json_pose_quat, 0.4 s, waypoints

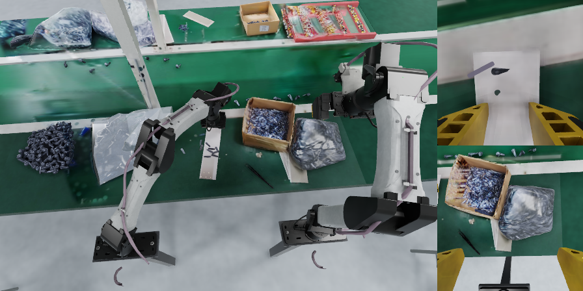R 274 -356 309, 43 2 -90, -2 -100 -3, 94. L 459 -11 15, 30 -5 -95, -16 -99 0, 39. Camera -122 -8 871, 49 -1 -87, -7 -100 -3
{"right": {"position": [0.274, -0.356, 0.309], "rotation": [0.013, -0.975, 0.013, -0.222], "gripper": 0.094}, "left": {"position": [0.459, -0.011, 0.015], "rotation": [0.015, 0.985, -0.081, 0.154], "gripper": 0.039}}

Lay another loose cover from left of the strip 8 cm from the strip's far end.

{"right": {"rotation": [0.013, -0.975, 0.013, -0.223]}, "left": {"position": [0.415, 0.019, 0.065], "rotation": [0.020, 0.992, -0.093, 0.088]}}
